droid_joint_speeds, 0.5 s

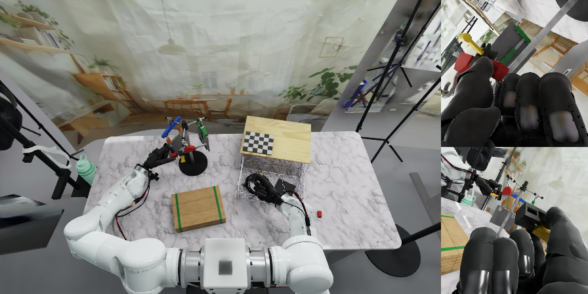R joints -110 -75 97 -111 66 45 15, 406 -143 268, 69 39 61, -31 -60 74, 18, tips 5 -128 191, 19 -146 185, 11 -119 114, 15 -111 103, 21 -115 96. L joints 41 -27 -8 -77 -20 -35 23, 536 239 258, 12 -97 -19, 99 12 4, 15, tips -22 143 198, -16 154 196, -11 118 119, -7 115 105, 2 117 92. Camera -119 -7 1290, 56 2 -83, -1 -100 -3

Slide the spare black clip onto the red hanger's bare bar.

[0.17, -0.38, -0.03, -0.13, 1.02, 0.19, -1.28, 0.99, 0.000, 0.000, 0.000, 0.000, 0.000, 0.000, 0.000, 0.000, 0.000, 0.000, 0.000, 0.000, 0.000, 0.000, 0.000, 0.00, 0.00, 0.00, 0.00, 0.00, 0.00, 0.00, 1.00, 0.000, 0.000, 0.000, 0.000, 0.000, 0.000, 0.000, 0.000, 0.000, 0.000, 0.000, 0.000, 0.000, 0.000, 0.000]
